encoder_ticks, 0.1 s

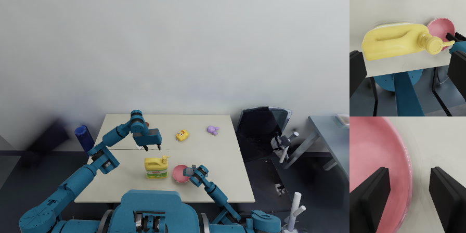R joints 123 -95 45 97 11 -103 -128, 460 -184 45, 34 14 -93, -1 -99 -15, 36. L joints -153 -101 142 -87 -57 114 -78, 489 69 314, 1 -21 -98, -1 -98 21, 72. Camera -121 -49 1255, 68 -1 -73, 2 -100 3
3443,972,2555,3149,2178,879,589,36,303,901,3664,1058,1402,3348,1164,72

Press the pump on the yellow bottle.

3452,968,2560,3181,2182,838,595,36,303,899,3665,1059,1402,3348,1165,72
